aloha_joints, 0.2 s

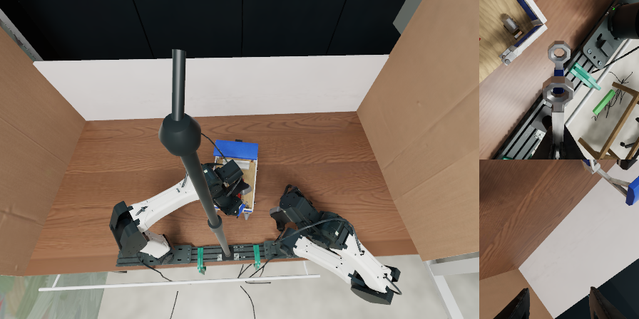R joints 51 27 56 -77 41 -96, 150 -238 278, 82 -2 -57, 44 66 61, 42. L joints -56 86 78 -70 25 -12, 109 -37 203, -24 -39 -89, -67 -59 45, 4. Camera -149 -35 1010, 51 -3 -86, -5 -100 0
[-0.974, 1.498, 1.356, -1.221, 0.437, -0.204, 0.05, 0.897, 0.468, 0.976, -1.351, 0.712, -1.674, 0.44]

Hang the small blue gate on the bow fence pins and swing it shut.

[-1.014, 1.565, 1.422, -1.289, 0.369, -0.307, 0.00, 0.838, 0.492, 1.027, -1.477, 0.750, -1.634, 0.44]
